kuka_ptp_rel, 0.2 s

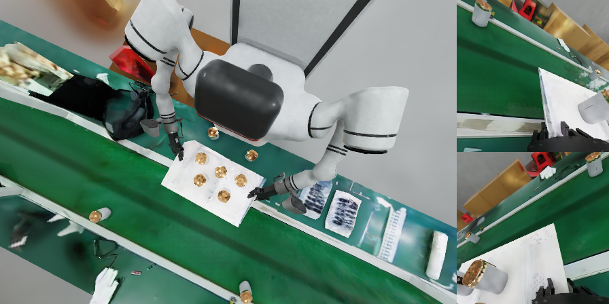R joints -43 103 -112 -107 -105 -29 154, 232 -212 107, 67 35 -65, -7 -85 -53, 27. L joints 36 -110 106 105 110 42 -154, 254 174 107, 61 -46 -64, -8 -84 53, 29. Camera 189 24 896, -9 -5 -99, -42 91 0

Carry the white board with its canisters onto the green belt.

R: PTP_REL {A1 5.75, A2 1.85, A3 2.56, A4 1.13, A5 -6.24, A6 -2.79, A7 7.61}
R: GRIP(20.8)
L: PTP_REL {A1 -4.29, A2 -1.96, A3 -1.37, A4 -0.69, A5 5.31, A6 0.71, A7 -5.71}
L: GRIP(22.9)
